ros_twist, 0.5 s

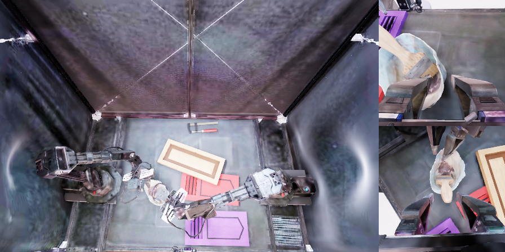R -95 104 160, 30 50 -81, 84 -54 -2, 51. L -34 220 101, -60 -23 -77, -18 97 -16, 31. Camera -217 4 1241, 43 0 -90, 1 -100 1

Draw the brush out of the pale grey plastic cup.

right_twist: {linear: {x: 0.000, y: 0.000, z: -0.001}, angular: {x: 0.00, y: 0.00, z: 0.00}}
right_gripper: {position: 0.050}
left_twist: {linear: {x: 0.000, y: 0.001, z: 0.001}, angular: {x: 0.00, y: 0.00, z: 0.00}}
left_gripper: {position: 0.030}
